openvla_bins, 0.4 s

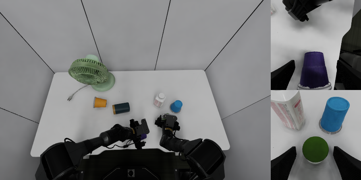R 199 181 859, 19 -34 92, 97 23 -12, 75. L 35 258 788, 46 31 83, 26 85 -46, 87. Camera 885, 2 -47 -88

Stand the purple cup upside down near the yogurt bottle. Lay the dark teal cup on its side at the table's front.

123 136 93 121 89 153 194 114 104 113 126 127 132 226
